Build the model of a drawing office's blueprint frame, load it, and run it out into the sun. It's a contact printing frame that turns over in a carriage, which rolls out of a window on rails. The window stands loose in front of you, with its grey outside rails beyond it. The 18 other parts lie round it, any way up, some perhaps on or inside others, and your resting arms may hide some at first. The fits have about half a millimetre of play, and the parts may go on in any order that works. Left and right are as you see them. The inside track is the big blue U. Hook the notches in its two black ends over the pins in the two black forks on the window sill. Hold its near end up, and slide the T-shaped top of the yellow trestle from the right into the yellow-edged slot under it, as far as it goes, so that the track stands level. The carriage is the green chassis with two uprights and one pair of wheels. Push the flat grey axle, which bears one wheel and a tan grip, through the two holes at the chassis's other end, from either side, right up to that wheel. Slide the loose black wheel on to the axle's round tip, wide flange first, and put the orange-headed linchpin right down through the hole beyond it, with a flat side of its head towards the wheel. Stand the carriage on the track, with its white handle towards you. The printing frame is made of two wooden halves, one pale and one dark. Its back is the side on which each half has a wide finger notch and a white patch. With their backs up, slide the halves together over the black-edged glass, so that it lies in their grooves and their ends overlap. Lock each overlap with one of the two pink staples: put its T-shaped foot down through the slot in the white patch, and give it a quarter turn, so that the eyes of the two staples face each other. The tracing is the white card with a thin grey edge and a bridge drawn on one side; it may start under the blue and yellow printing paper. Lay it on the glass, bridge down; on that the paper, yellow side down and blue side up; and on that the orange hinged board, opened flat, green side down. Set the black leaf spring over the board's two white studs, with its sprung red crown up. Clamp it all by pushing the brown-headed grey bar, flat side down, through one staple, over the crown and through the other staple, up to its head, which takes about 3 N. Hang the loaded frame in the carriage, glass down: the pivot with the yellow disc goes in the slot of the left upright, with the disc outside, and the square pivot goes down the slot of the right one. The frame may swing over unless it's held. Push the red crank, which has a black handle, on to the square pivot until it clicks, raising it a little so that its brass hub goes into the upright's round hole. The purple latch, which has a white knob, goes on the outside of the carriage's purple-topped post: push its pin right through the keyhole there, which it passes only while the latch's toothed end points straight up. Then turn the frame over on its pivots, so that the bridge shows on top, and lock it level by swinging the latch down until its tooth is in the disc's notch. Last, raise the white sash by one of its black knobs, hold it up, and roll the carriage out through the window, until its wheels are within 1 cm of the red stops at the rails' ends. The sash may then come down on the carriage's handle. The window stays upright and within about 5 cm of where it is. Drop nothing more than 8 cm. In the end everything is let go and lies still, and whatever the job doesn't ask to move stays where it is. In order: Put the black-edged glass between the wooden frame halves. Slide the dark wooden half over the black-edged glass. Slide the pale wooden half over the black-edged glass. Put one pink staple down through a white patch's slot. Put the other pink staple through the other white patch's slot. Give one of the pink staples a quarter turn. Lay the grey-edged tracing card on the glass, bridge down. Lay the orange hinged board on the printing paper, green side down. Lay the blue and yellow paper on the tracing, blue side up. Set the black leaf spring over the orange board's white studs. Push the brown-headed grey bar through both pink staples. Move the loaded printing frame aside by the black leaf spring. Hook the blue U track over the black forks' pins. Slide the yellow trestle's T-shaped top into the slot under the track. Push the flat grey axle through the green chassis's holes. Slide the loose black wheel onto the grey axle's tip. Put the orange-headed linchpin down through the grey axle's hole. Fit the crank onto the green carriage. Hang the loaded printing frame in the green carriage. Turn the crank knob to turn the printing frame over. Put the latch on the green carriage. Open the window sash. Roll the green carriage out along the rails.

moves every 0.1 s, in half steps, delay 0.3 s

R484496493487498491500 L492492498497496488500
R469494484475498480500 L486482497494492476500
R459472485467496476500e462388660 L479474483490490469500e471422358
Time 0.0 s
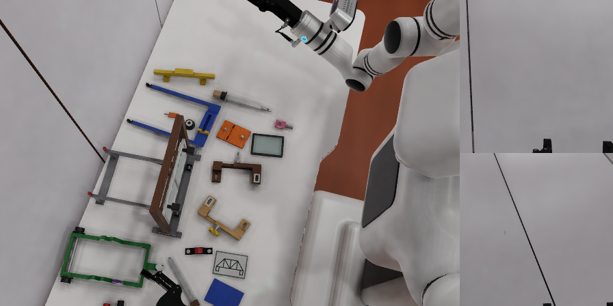C568 R508679420420458543529535589062e582662375 L458702267414480546544514589062e540665223

R457464487464496474500e462386630 L477472477488488467500e479424386
R455464485464494474500e464392598 L479476479490490469500
R455468487467496476500e468404570 L481482483490490469500
R459478489471498478500 L481482487490488469500
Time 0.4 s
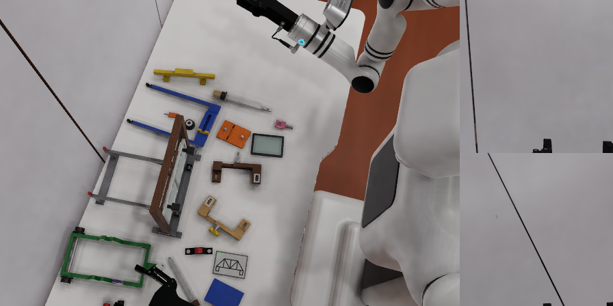C568 R502680416415479548534547581062e577650392 L456698267409498541541511591062e537656206

R461484488471496478500 L483482489492488469500
R463486486471496478500 L485482491494490472500
R465484486471498478500 L484480493494490472500
R467486480471500478500 L484480493494490472500
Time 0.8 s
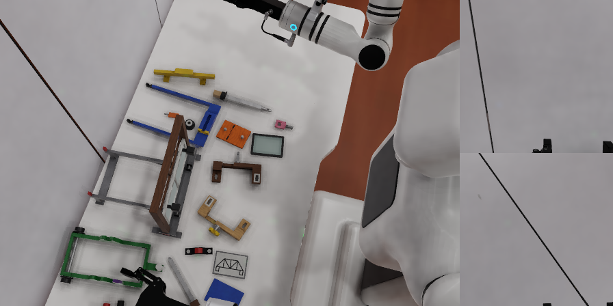C568 R494677412412506547541559570062e571631405 L452694265408521533535510593062e533645196

R469486476471500476500 L484478495494490472500
R474488470471500476500 L486478495492490471500
R476484468473502478500 L488476499492490471500
R480486463471506476500 L492476501492490471500
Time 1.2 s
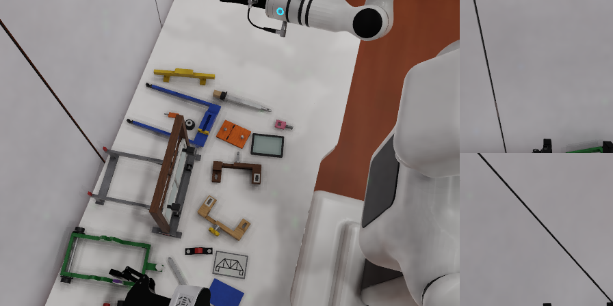C568 R487675407415531542552565556062e567614409 L449690264412541525531508595062e524636195

R483486459471506476500 L496474504492492471500
R487486453473508476500 L502474506492494471500
R493488449473510476500 L504474506492494471500
R496488442473510476500 L509474509492494471500
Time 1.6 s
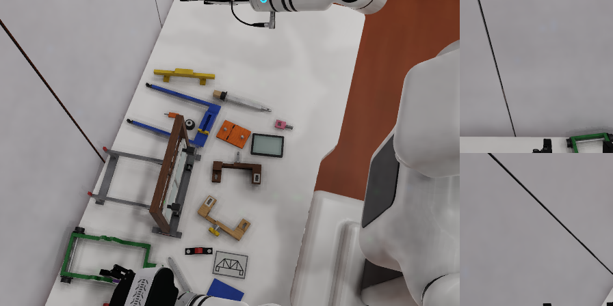C568 R483673399424554536565565540062e562598408 L448686264422561516526508596062e512624200

R500488442473512476500 L513474511492494471500
R502486436475514476500 L521476517492494471500
R506488432476516474500 L527476520494496472500
R511490425478516475500 L536476526496498472500
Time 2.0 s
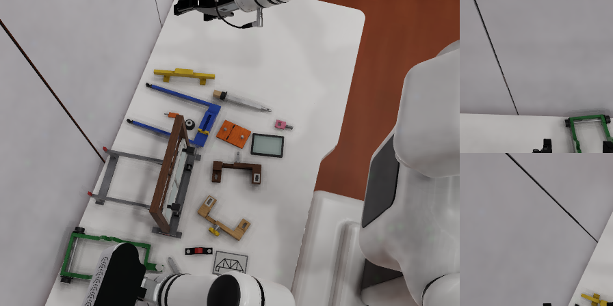C568 R483672388438573530579557523062e558585402 L450682265436577508523509597062e504611206

R517492423478516475500 L542478527496498472500
R511498449487508483500 L529486520497500482500
R513498453489510485500 L537488524497502482500
R522498441485516479500 L554488527496502476500
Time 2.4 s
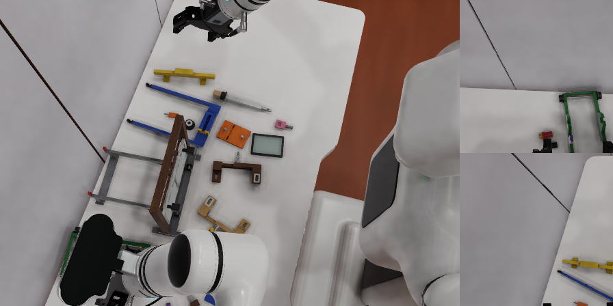C568 R486670374456587523590544504062e552579395 L457677269454589503523508597062e500603214

R513496447487510483500 L542488531499502482500
R515498453489508483500 L542490527499502482500
R519498447487512481500 L556488532497502478500
R516498443487510483500 L556488534499504480500
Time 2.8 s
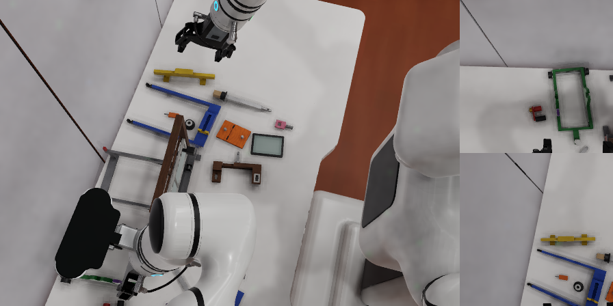C568 R488669364468593518594533493062e546579389 L465675274466594502525507597062e497600221

R517498445487512481500 L556490534499504480500
R517498445487512481500 L556490532499504480500
R517498447487510483500 L554490533499504482500
R512500469493506490500 L533494518499502488500
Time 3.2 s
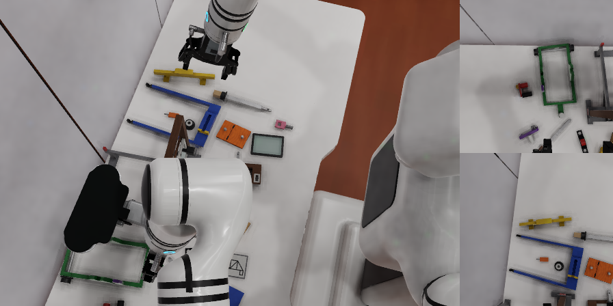C568 R491668355482598512596520482062e542580384 L476673280480598501526505596062e496599227

R510500475495504492500 L527494516499502490500
R510498473495504490500 L527494514499502490500
R510498473493504490500 L527494518501504490500
R509500477494504494500 L521496513500502492500
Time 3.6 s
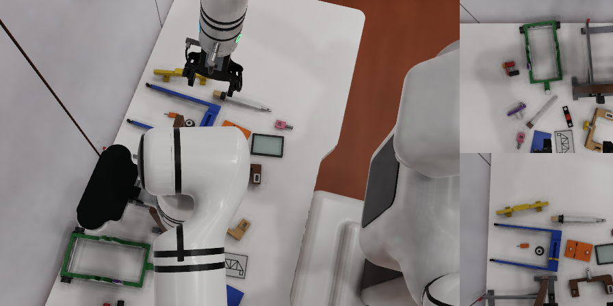C568 R494668348491599506596511475062e538582380 L484671284490600500528503596062e495598233

R507500482496504494500 L517496511
R505498484496502494500 L515498509500500496500
R505500486496502496500 L516498507498502494500
R507500484496502496500 L514498507498502494500
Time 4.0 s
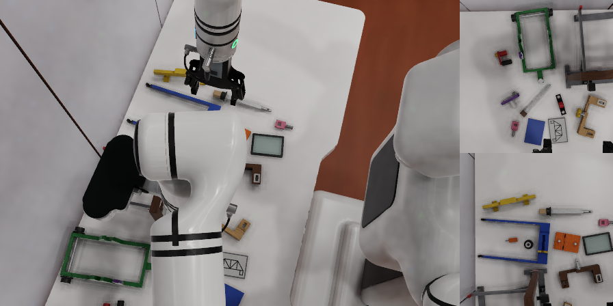C568 R495668343496600503596504472062e537583377 L488671287496600500529501596062e494598235

R505500484496502496500 L513496509
R505500488498502496500 L512498507500500496500
R504500494 L508498504
R502500496
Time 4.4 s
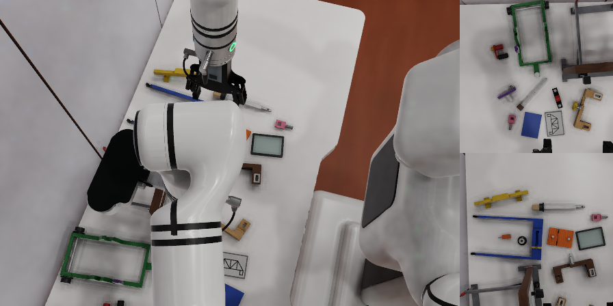C568 R496667341499600500595501470062e536583376 L491670288499600500530501595062e494598237

hold
hold
hold
hold
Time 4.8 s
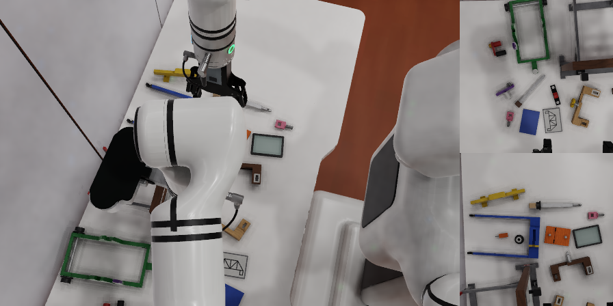C568 R496667340500600500595500470062e535584375 L491670289500600500530500595062e494598238

R510522503500516500500
R520546507500532500500
R521556513500536500500
R519554515500536500500
R519554513500536500500
R519554513500536500500
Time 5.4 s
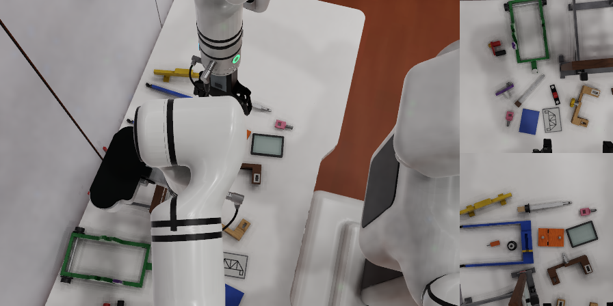C568 R499675341500600500588500452062e536586378 L492670289500600500530500595062e494598238

R519556513500536502500
R521556511500536500500
R521556509500534500500
R521556509500534500500
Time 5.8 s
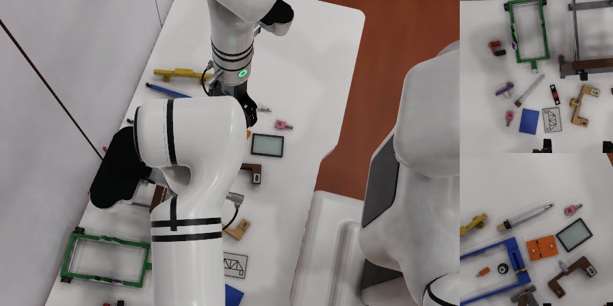C568 R503686343500600500571500430062e537591382 L492670289500600500530500595062e494598238

R523558509500536500500
R521558509500536500500
R523556509498534500500
R523556509498534500500
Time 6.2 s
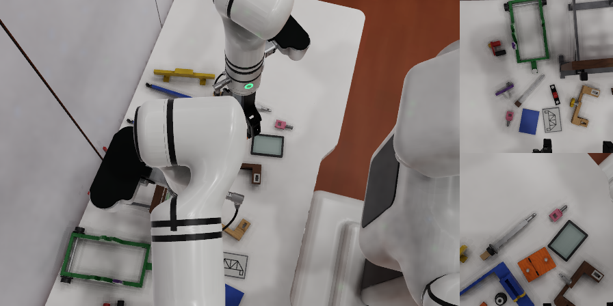C568 R508697345500600500549500413062e537596385 L492670289500600500530500595062e494598238

R523558509500536500500
R522556507500536500500
R514534503500518500500
R514530503500516500500
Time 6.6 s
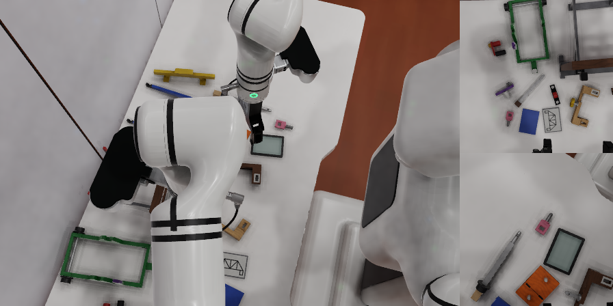C568 R512709347500600500523500403062e538602387 L492670289500600500530500595062e494598238

R514534503498522500500
R518536505498520500500
R508520502500512500500
R508516500500508500500
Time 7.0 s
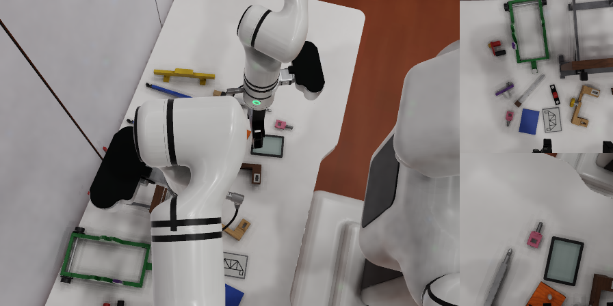C568 R515716348500600500507500400062e539606388 L492670289500600500530500595062e494598238

R506518502500512500500
R510518505500510500500
R506516502500508500500
R506514502500508500500
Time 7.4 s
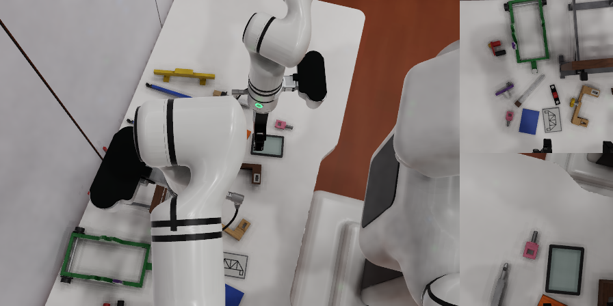C568 R517720349500600500497500400062e540609389 L492670289500600500530500595062e494598238

R506514500500510500500
R506516502500508500500
R504512500
R502506502
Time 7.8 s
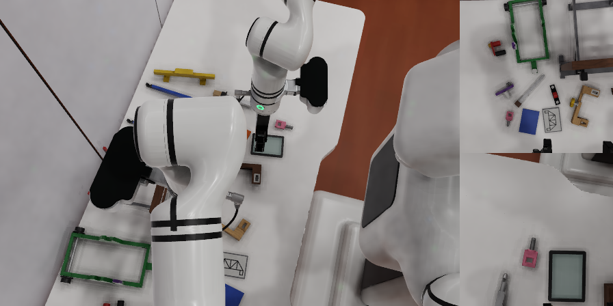C568 R518723350500600500490500401062e540611389 L492670289500600500530500595062e494598238

hold
hold
hold
R510522501
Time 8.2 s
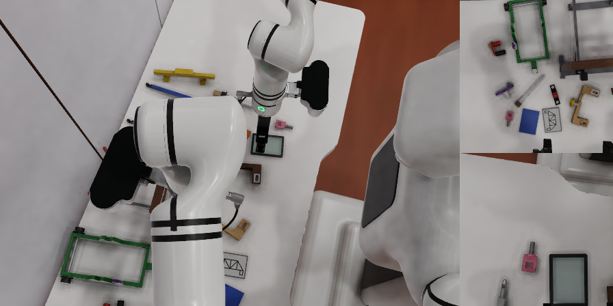C568 R518724350500600500488500401062e541614389 L492670289500600500530500595062e494598238

R520538499
R524538498
R512520497
R508518499
R506522498
R508522499500502500500
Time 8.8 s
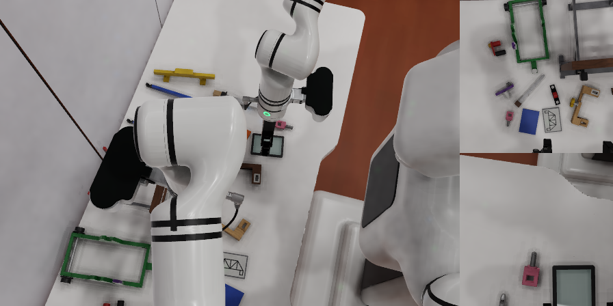C568 R522730350500600500488500401062e541617389 L492670289500600500530500595062e494598238

R504514498
R502512498
R500514500
R500514498
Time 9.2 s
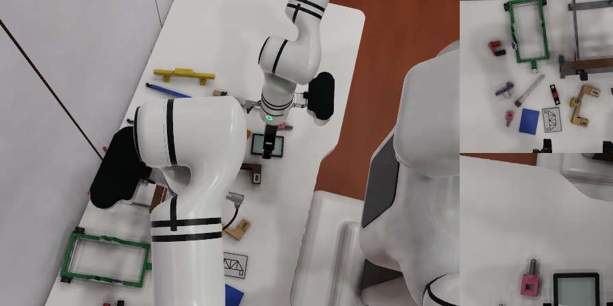C568 R523734350500600500488500401062e542620389 L492670289500600500530500595062e494598238

R500510500
R500510498
R500512500
R500508498
